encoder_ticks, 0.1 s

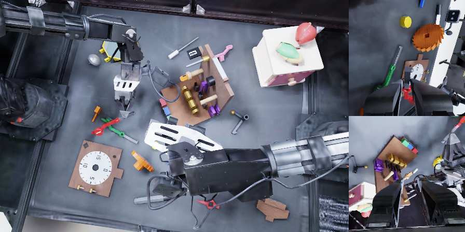R joints 17 16 -11 -30 83 -55, -27 -11 202, 46 17 -87, 18 94 28, 26. L joints 28 14 25 -41 80 36, 6 150 97, -74 -1 -68, -67 -15 73, 7. Camera -128 -18 718, 23 4 -97, 13 -99 -1
2245,2233,1922,1708,2993,1425,26,2365,2203,2329,1577,2954,2454,7

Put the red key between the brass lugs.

2244,2233,1921,1708,2993,1425,25,2385,2185,2348,1464,2922,2459,0
